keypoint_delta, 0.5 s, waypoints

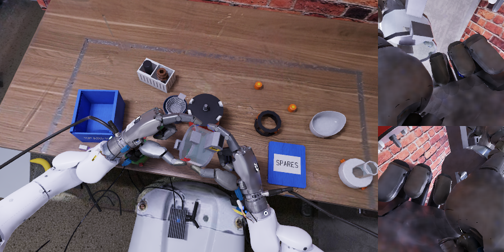R 34 614 178, -90 8 42, -38 31 -87, 90, tips -63 -113 232, -66 -220 232, -20 -138 138, 3 -141 131, 16 -149 122. L 3 600 186, 92 24 -31, 37 -33 87, 87, tips -82 123 214, -85 225 213, -36 150 119, -14 155 117, 2 161 108. Camera 810, 0 93 36, 100 0 0

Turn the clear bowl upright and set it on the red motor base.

R520499491501499503498503495t500501500 L500500499484513463516485538
